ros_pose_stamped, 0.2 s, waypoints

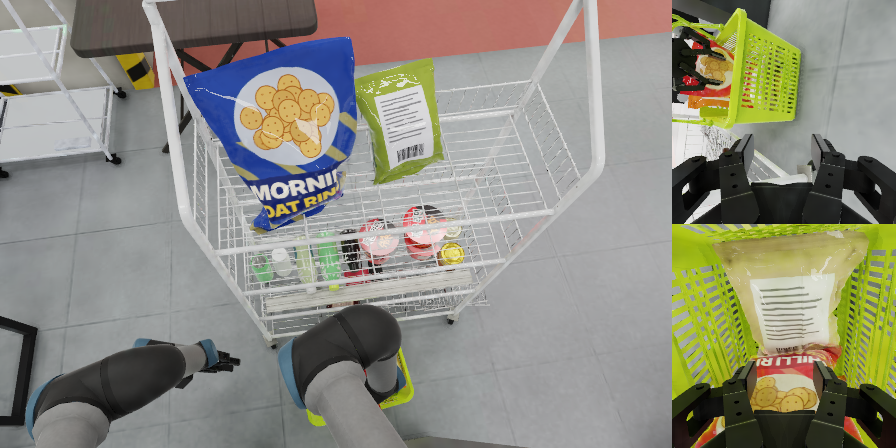R 275 -43 185, 0 -23 -97, 100 1 0, 50. L 374 301 200, -20 -82 -53, -15 56 -81, 50. Camera 152 1 1651, 42 -7 -91, -15 -99 1
right_pose: {position: {x: 0.2751, y: -0.0427, z: 0.1854}, orientation: {x: 0.698, y: 0.707, z: -0.082, w: 0.084}}
right_gripper: {position: 0.0501}
left_pose: {position: {x: 0.3743, y: 0.3006, z: 0.1999}, orientation: {x: 0.020, y: -0.874, z: 0.469, w: 0.123}}
left_gripper: {position: 0.0502}

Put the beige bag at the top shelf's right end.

right_pose: {position: {x: 0.2801, y: -0.0315, z: 0.2100}, orientation: {x: 0.745, y: 0.661, z: -0.064, w: 0.061}}
right_gripper: {position: 0.0500}
left_pose: {position: {x: 0.3741, y: 0.3004, z: 0.2005}, orientation: {x: 0.017, y: -0.877, z: 0.465, w: 0.125}}
left_gripper: {position: 0.0500}
